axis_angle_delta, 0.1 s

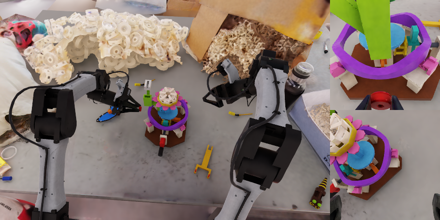R 459 -210 208, 30 66 -69, 73 -63 -28, 93. L 457 83 91, 0 -92 -38, -100 2 -6, 21. Camera -48 -95 761, 60 7 -80, 12 -99 0

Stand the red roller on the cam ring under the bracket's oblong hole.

right position: 0.0 0.0 0.0; gripper: 9.3
left position: 0.4 -1.6 1.2; rotation: -0.82 -0.51 -0.24 4.8; gripper: 1.0
